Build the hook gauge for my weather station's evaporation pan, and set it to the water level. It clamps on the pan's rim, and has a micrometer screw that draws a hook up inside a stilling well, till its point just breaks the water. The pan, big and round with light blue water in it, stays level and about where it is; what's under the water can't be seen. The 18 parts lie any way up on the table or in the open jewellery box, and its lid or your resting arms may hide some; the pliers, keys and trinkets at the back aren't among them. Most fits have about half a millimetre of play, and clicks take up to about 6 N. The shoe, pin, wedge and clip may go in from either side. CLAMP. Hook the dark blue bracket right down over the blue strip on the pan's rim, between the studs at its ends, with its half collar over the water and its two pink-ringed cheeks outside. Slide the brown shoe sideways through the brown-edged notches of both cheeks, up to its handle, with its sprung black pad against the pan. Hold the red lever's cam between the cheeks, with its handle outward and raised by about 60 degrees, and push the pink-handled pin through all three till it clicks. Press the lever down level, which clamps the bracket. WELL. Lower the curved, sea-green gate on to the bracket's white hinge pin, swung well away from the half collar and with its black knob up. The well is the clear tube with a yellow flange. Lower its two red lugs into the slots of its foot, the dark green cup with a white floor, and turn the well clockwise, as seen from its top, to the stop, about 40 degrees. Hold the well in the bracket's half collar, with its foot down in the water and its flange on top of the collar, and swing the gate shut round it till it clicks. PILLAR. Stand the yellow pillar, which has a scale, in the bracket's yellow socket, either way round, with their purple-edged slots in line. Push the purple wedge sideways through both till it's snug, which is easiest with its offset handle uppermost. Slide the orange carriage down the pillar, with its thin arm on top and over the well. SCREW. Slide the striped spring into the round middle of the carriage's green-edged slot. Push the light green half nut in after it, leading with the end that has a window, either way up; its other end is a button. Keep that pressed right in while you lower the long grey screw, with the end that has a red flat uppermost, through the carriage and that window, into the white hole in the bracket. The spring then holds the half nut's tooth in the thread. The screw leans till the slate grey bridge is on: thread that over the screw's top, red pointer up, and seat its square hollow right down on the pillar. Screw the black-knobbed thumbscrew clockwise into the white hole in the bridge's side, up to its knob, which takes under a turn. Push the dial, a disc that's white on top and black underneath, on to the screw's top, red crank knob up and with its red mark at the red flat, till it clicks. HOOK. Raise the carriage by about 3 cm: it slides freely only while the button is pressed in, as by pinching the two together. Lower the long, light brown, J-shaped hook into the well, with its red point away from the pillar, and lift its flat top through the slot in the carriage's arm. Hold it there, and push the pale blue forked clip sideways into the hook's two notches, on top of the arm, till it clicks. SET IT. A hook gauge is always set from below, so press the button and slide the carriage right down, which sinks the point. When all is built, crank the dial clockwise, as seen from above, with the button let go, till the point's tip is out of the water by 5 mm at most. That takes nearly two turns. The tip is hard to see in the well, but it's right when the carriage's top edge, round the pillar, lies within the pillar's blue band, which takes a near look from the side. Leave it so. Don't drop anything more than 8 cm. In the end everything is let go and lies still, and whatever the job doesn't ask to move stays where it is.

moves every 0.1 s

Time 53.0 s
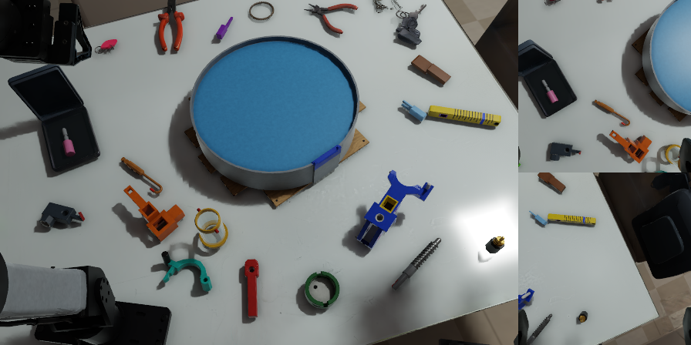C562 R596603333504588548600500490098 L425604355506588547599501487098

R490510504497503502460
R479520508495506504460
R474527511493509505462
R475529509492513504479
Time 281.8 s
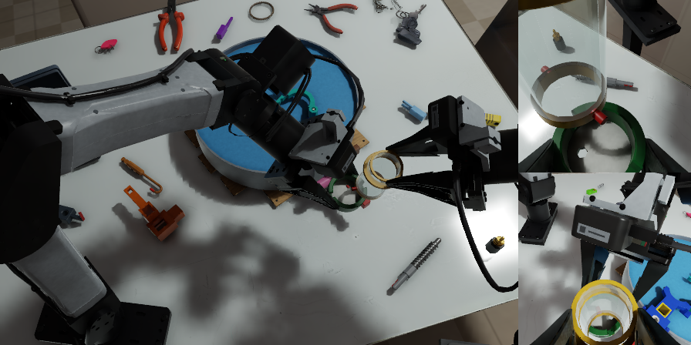C562 R529620318409539512507486599039 L520644321571559461446510416052

R497501498
R498501498
R498500498
R498500498
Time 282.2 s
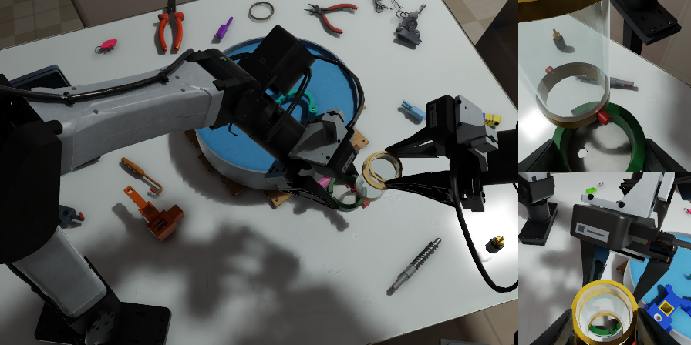C562 R529621318409540513508488599039 L520644321571559462446510416052

R498499498
R498499498
hold
hold
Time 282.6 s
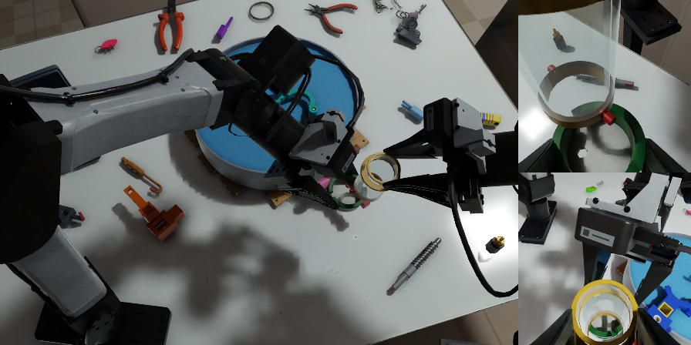C562 R528621317409540513508486599039 L520644321571559462446510416052

hold
hold
hold
hold
R495500500501497500490
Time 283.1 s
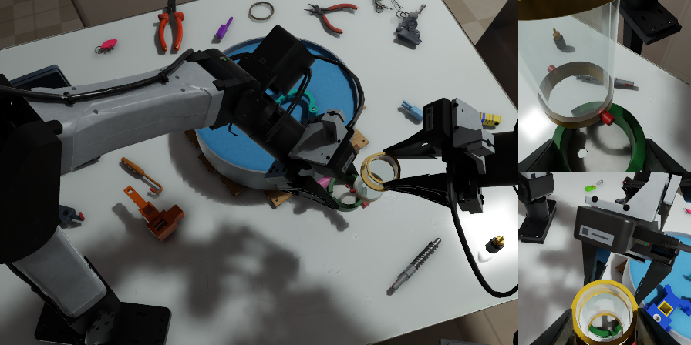C562 R528621317410541513508486599039 L520644321571559462446510416052

R491501501501496500490
R492501502501496500490
R492502503499497499490
R492502504499497499490
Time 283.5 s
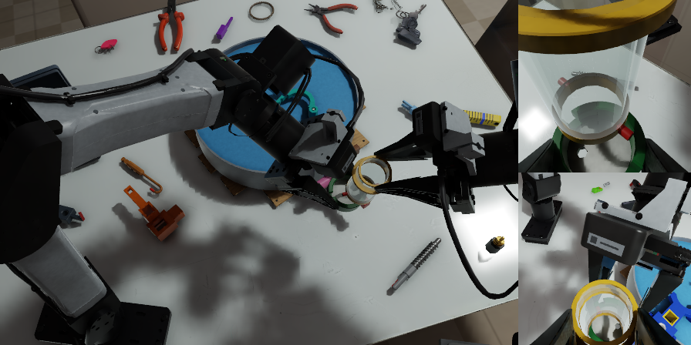C562 R525621316409541509504485599039 L520644321571559462446510416052

R491500504500497499490
R493498505
R493498506501498500490
R493499507
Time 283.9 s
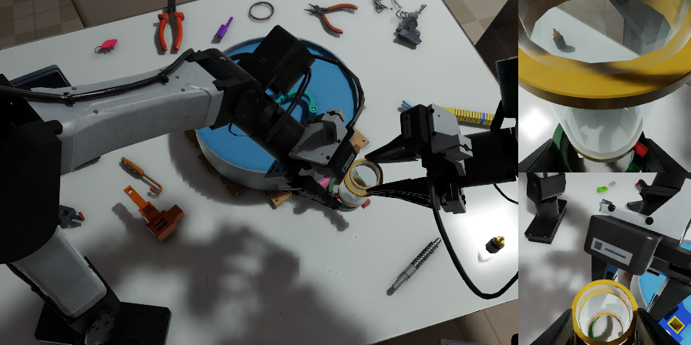C562 R523622316409541507500485599039 L520644321571559462446510416052

R495499506
R497499505
R499499504
R499499504
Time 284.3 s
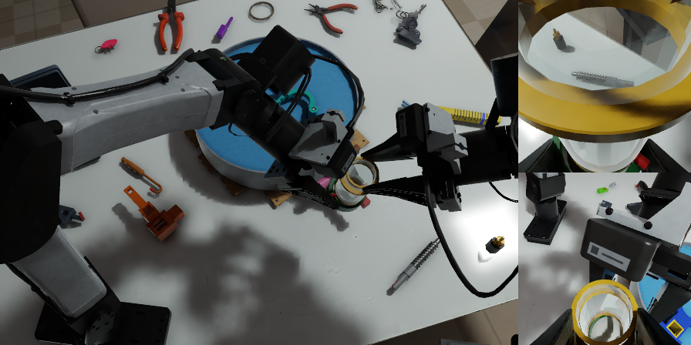C562 R522622317409541507500484599039 L520644321571559462446510416052

R499499504
R499499504
R499498504
R499497503
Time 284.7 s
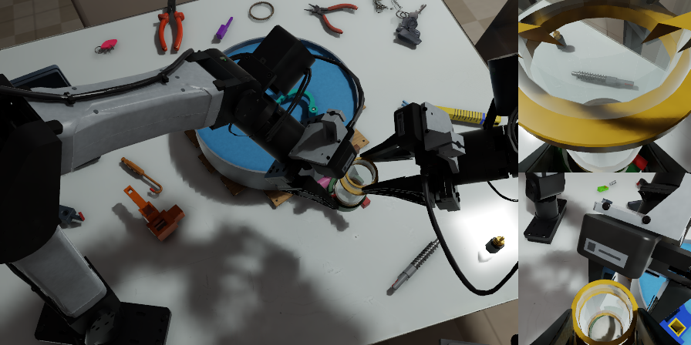C562 R522623317409541506500486599039 L520644321571559462446510416052

R500496502
R500496502
R500496501
hold
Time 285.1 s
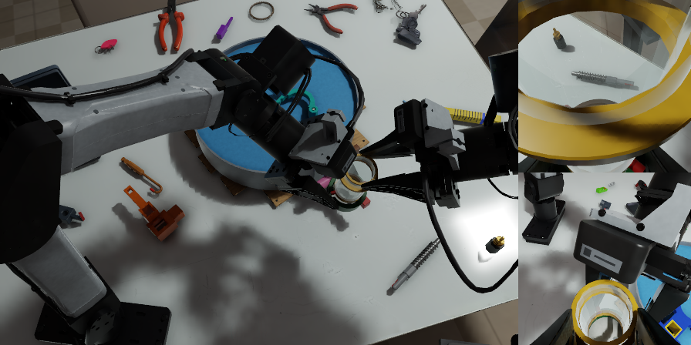C562 R522622318409541507500485599039 L520644321571559462446510416052

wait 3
R500502500
R500504501
R500504501
R500503501
R500503500
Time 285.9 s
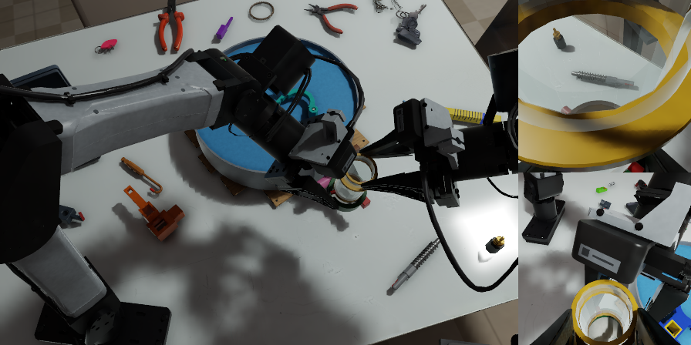C562 R522622318409541507500485599039 L520644321571559462446510416052

R500502500
R500502500
R500502500
R500503500
R501503499
R501504499
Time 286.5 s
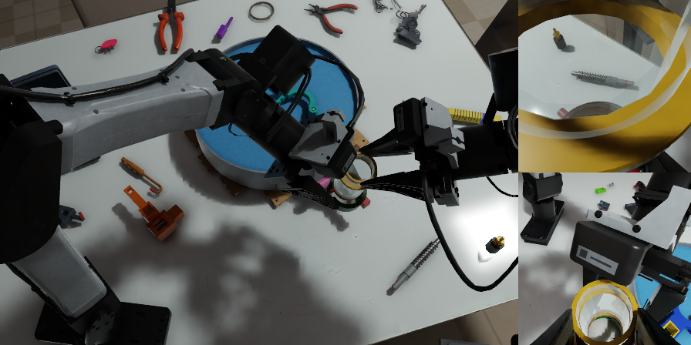C562 R522622318409541507500484599039 L520644321571559462446510416052

R501504499
R500503498
R500503498
R501503499
R501502499
hold
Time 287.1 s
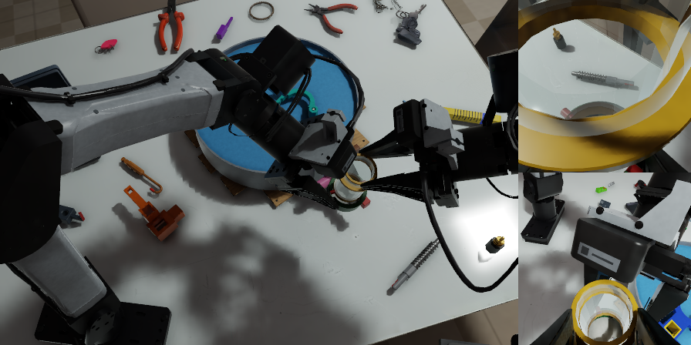C562 R522623318409541507500485599039 L520644321571559462446510416052

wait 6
R499501499
hold
R499502500
R499502501501501500490
R500504502
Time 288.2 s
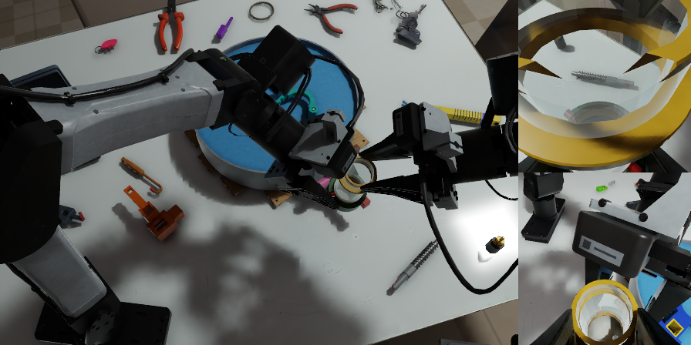C562 R522624318409541507500484599039 L520644321571559462446510416052

R501504502
R501502501
R500502501
hold
